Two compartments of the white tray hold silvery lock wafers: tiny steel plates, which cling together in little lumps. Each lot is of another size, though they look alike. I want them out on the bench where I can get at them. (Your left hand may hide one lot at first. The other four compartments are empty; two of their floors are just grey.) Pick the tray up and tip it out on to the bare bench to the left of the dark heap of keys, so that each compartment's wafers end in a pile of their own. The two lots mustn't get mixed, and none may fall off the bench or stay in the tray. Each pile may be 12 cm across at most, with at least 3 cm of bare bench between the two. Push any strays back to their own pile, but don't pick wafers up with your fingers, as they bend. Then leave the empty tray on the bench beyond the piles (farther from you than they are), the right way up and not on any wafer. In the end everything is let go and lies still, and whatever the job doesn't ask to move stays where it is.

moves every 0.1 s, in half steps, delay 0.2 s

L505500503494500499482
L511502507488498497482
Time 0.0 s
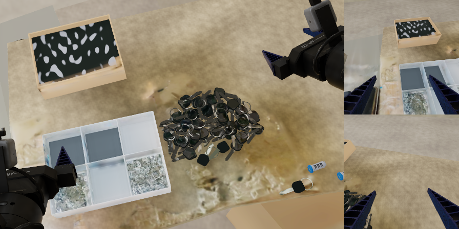C567 R553684369456558569585501552103e603662264 L433684309490557581599498513104e452681204

L521504515478498497472e451482563
L531508519470498495480e440472583
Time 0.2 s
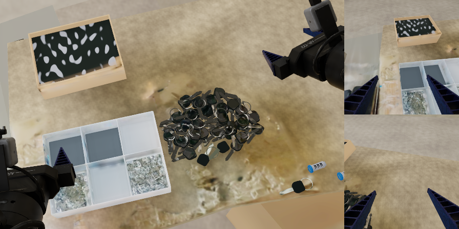C567 R553684369456558569585501552103e603662264 L434684309490561579599497514087e450680207

L532510523468498497471
L532516523468498497480
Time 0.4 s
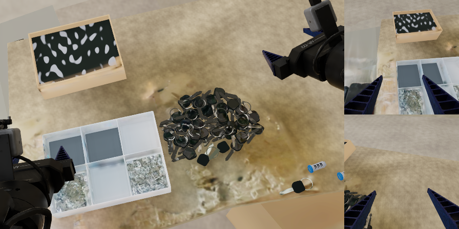C567 R553684369456558569585501552103e603662264 L437686310491569571599497516070e446678215

L534522524466498495471e467456583
L534526522466496495480e411428570
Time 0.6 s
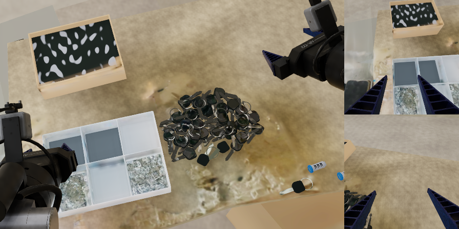C567 R553684369456558569585501552103e603662264 L440688312491578562598498518051e443675224

L524530520467496499490
L517532514471498500500
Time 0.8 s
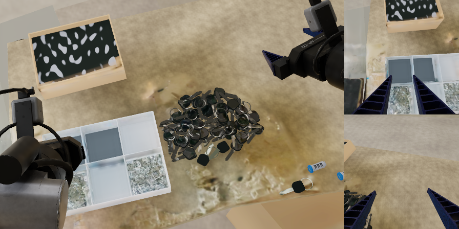C567 R553684369456558569585501552103e603662264 L445691315493586550598497520033e435667233

L518526510478500497500
L510522508484498500500
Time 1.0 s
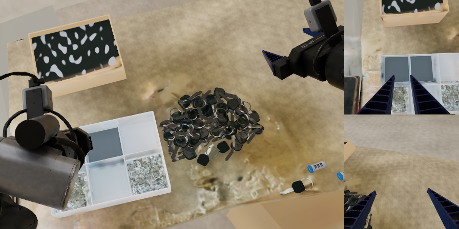C567 R553684369456558569585501552103e603662264 L447694316493591542598498521032e433662238

L508518508488498499500
L509516506488500497500e483470521
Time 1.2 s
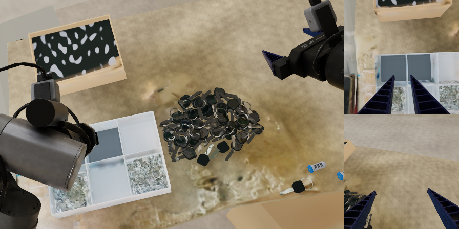C567 R553684369456558569585501552103e603662264 L448696317493593537598499522032e433660241

L509512504490500498500e478468518
L501508506493498503500
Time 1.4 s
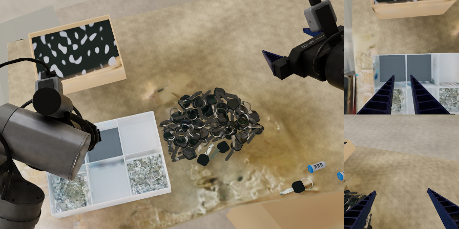C567 R553684369456558569585501552103e603662264 L450698318495594534598498522032e432658243

L507510504494500501500
L507510504494500499500e489476514
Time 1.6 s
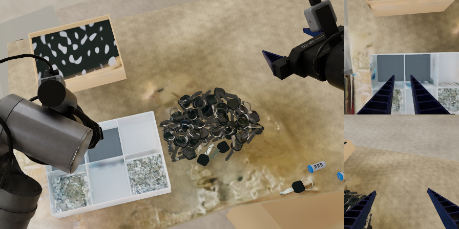C567 R553684369456558569585501552103e603662264 L449698318494595531597499522032e431656244

L507510504494500499500e482470515
L499506506
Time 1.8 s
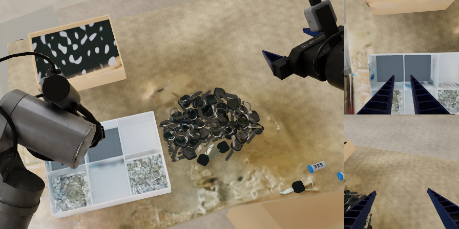C567 R553684369456558569585501552103e603662264 L451700318495596529597498522032e430654246

hold
hold
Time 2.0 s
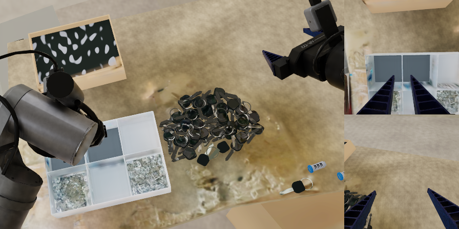C567 R553684369456558569585501552103e603662264 L451700319494596528597499522032e429652246

hold
hold
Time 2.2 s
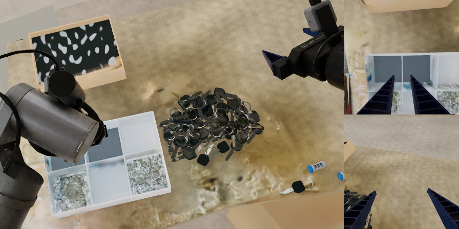C567 R553684369456558569585501552103e603662264 L451700319494596528597500522032e429652247

L500520508498500498500
L499542514
L497548512
L496546509e498496502
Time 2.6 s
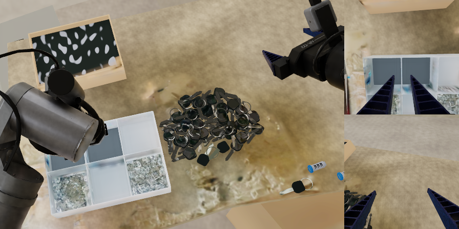C567 R553684369456558569585501552103e603662264 L450705321495596528597499523032e430652247

L498538508e493492503
L492530507
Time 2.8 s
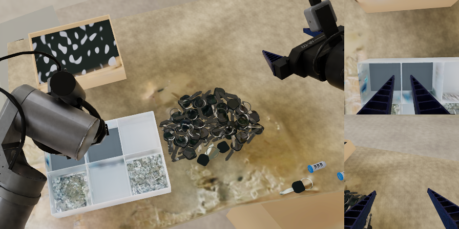C567 R553684369456558569585501552103e603662264 L451710322495596528597498522032e430652247

L497516503500500502468
L500506502500500500468
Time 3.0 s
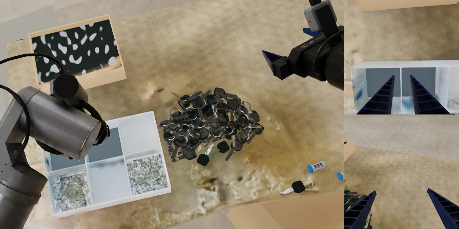C567 R553684369456558569585501552103e603662264 L450712323495596527597498523032e429652247

L502502500500500500481
hold
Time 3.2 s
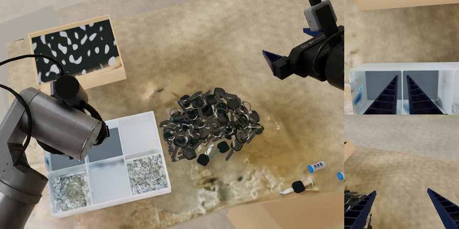C567 R553684369456558569585501552103e603662264 L450713323495596527597499523002e430652247

hold
hold
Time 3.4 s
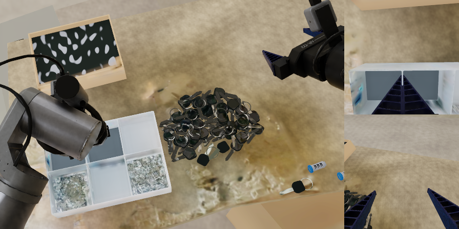C567 R553684369456558569585501552103e603662264 L450712323495596527597499523002e430652247

L500492500
L500484500
L500470500
L502456502
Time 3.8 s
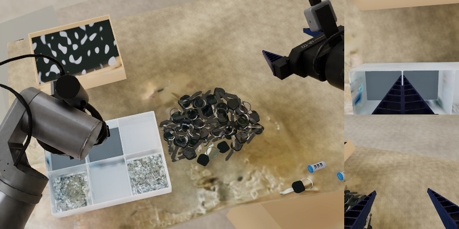C567 R553684369456558569585501552103e603662264 L450712322494596527597500523002e430652247

L499466506e486476509
L501484504e487482505
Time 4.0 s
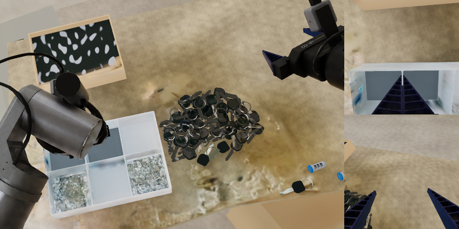C567 R553684369456558569585501552103e603662264 L450708322494596526597500523002e429650248

L498494502
L502496502
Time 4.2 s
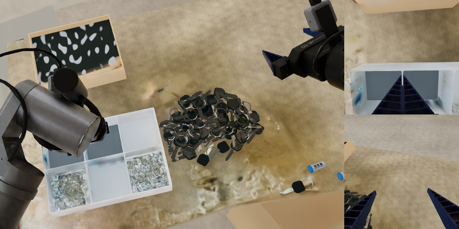C567 R553684369456558569585501552103e603662264 L450707322494596527597500523002e428649248

L501494504
L501494504
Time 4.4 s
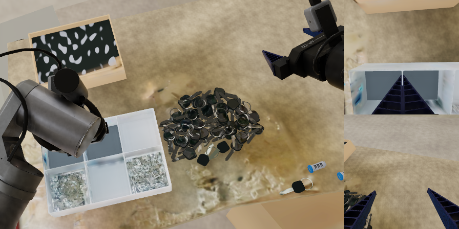C567 R553684369456558569585501552103e603662264 L450707322494596527597500523002e428649248

L500496502
hold
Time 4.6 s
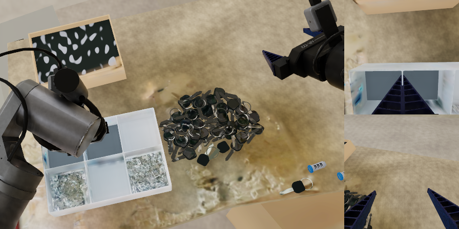C567 R553684369456558569585501552103e603662264 L450707323494596527597499523002e428648248

hold
hold
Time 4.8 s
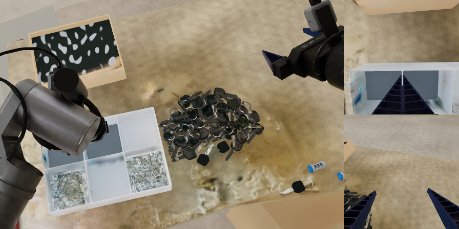C567 R553684369456558569585501552103e603662264 L450707323494596527597499523002e428648248

hold
L500488502508500502498
L497476505518500504498
L494462507529500508498
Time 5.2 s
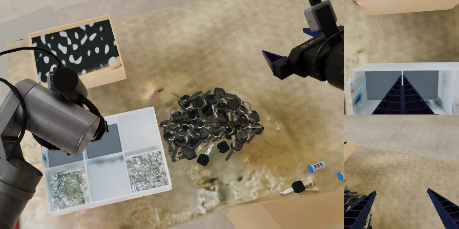C567 R553684369456558569585501552103e603662264 L450705323494595531597499523002e426649247

L493456505535498510498
L494456501537498508498e459504454
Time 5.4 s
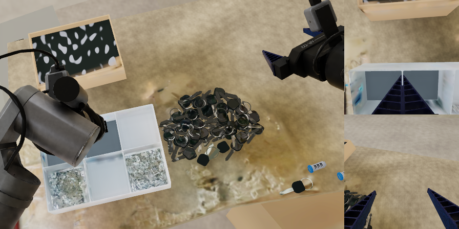C567 R553684369456558569585501552103e603662264 L449700324490590542597500524002e423650243

L493458496537498508498e461502454
L489458493537498510498
